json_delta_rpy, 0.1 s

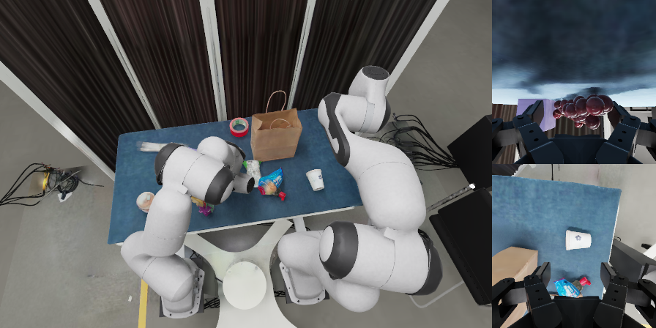R 382 -409 358, 0 0 -100, -99 -16 0, 60. L 469 175 21, 49 74 -46, -84 55 0, 76. Camera -133 -22 1202, 47 -3 -88, -9 -100 -2

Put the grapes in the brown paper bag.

{"left": {"position": {"x": -0.8, "y": 2.3, "z": 0.0}, "rotation": {"roll": -0.1, "pitch": 0.1, "yaw": -0.2}}}
